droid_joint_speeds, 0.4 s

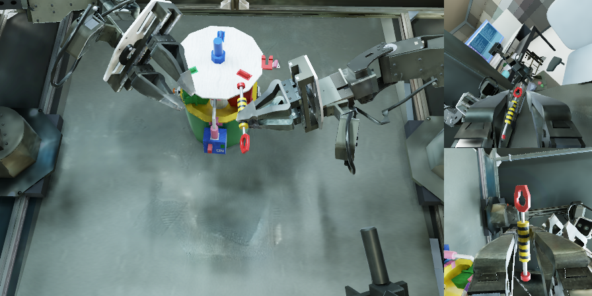R joints -1 -17 40 -66 -21 -27, -60 -18 293, -32 92 -24, -2 25 97, 12. L joints 24 -11 29 -87 72 154, -54 70 341, -78 -62 -14, -34 59 -74, 24. Camera -374 3 836, 44 2 -90, 3 -100 -1

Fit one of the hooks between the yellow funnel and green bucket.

[0.06, -0.24, 0.23, -0.25, 0.46, -0.02, 1.00, -0.04, -0.41, 0.19, 0.15, -0.35, -0.62, 0.61]
